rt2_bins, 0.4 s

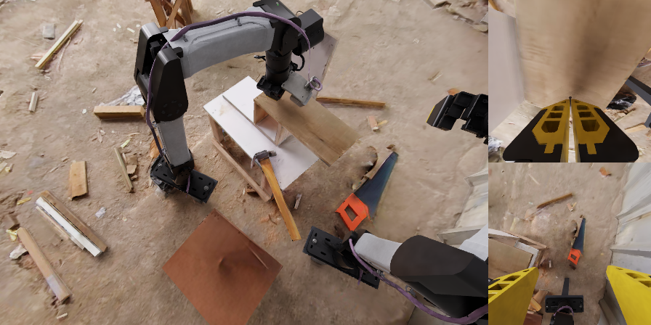R 278 -311 298, 47 1 -88, 0 -100 -1, 94. L 308 89 165, 17 -1 -98, -98 10 -17, 2. Camera -120 -33 692, 34 19 -92, 44 -90 -3

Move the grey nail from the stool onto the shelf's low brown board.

0 128 128 128 128 128 128 0 128 128 121 128 128 128 254
